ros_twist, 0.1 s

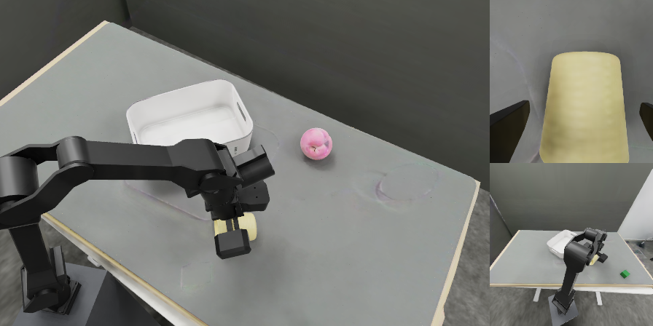R 201 -317 60, 7 -17 -98, -94 -35 -1, 86. Camera -120 -405 775, 55 11 -83, 19 -98 0

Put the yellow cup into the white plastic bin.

twist: {linear: {x: 0.007, y: -0.007, z: -0.072}, angular: {x: 0.00, y: 0.00, z: 0.00}}
gripper: {position: 0.086}
